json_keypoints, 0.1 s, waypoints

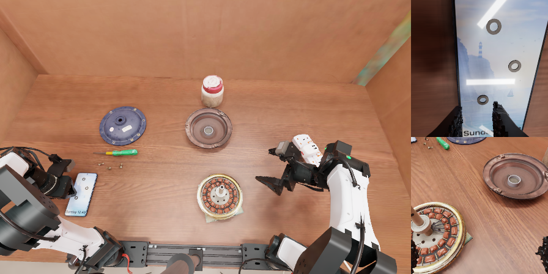R 245 -211 189, 41 76 -50, 88 -48 -1, 96. L 182 440 43, -1 -11 -99, -1 -99 11, 23. Camera -14 -22 825, 48 0 -88, 2 -100 1
{"right": {"points": [195.7, -302.5, 249.2, 193.5, -183.0, 189.9, 295.8, -238.6, 188.5]}, "left": {"points": [183.6, 453.0, 162.7, 182.0, 419.0, 45.7, 182.4, 461.6, 41.1]}}

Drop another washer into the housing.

{"right": {"points": [194.7, -302.5, 248.6, 192.6, -182.7, 189.4, 295.5, -239.2, 187.8]}, "left": {"points": [175.7, 449.0, 152.4, 172.6, 412.6, 36.0, 173.0, 455.6, 30.6]}}
